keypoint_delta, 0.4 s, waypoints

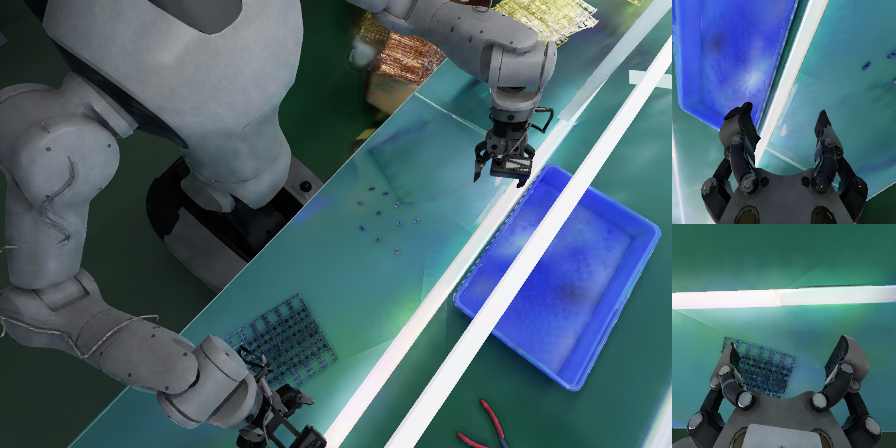R -84 753 -90, 40 85 -35, -65 0 -76, 121. L 356 713 400, 12 87 -48, -92 27 27, 79. Camera 868, 0 92 38, 100 0 0

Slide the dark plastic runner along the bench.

R529541523491510495475509509 L528520456504510538480512503
